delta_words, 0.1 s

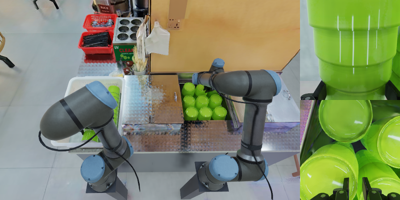R 459 1149 866, 0 100 0, 35 0 -94, 22. L -397 1102 465, 0 96 -29, 100 0 0, 84. Camera 1188, 0 83 56, 100 0 0

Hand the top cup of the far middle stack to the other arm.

R tipaway 0 open 1 L down 1 away 6 tipaway 0 close 10
